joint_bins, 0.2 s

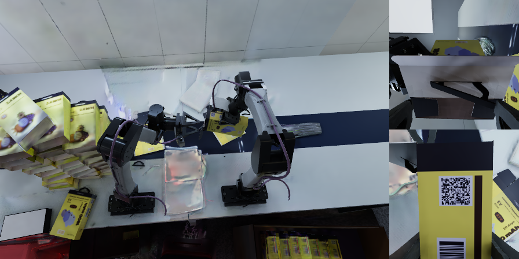R joints 1 90 79 -73 -25 -73, 294 -171 202, 9 42 -90, 97 -26 -3, 44. L joints -24 111 42 59 73 98, 282 -56 172, -12 -99 -5, -2 5 -100, 72. Camera -145 -22 968, 46 -3 -89, -8 -100 -1

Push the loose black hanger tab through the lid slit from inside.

128 128 128 128 128 128 95 127 129 129 128 127 127 206
